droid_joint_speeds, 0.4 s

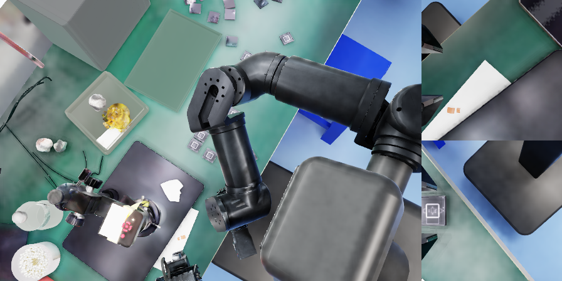R joints 107 -179 -57 -122 -36 72 18, 168 22 27, 0 0 -100, 68 73 0, 51. L joints -67 73 -121 -147 146 -40 63, 203 224 93, 0 0 -100, 73 -68 0, 52. Camera 225 26 1009, 9 -16 -98, -88 -47 0

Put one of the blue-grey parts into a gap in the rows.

[0.09, 0.02, 0.03, 0.05, 0.19, -0.01, 0.10, 0.52, 0.00, 0.00, 0.00, 0.00, 0.00, 0.00, 0.00, 0.51]
